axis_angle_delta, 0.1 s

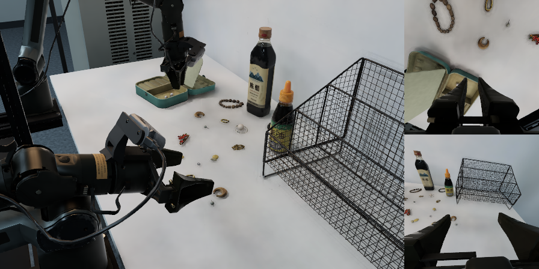R 181 -296 150, 95 -1 -30, 3 -99 13, 100. L 369 176 77, 4 -2 -100, -76 -65 -2, 21. Camera -8 -715 507, 38 76 -53, 89 -45 0

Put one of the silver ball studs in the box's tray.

right position: 0.0 0.0 0.0
left position: 0.3 -4.0 -0.1; rotation: 0.03 0.35 0.94 2.0; gripper: 2.7
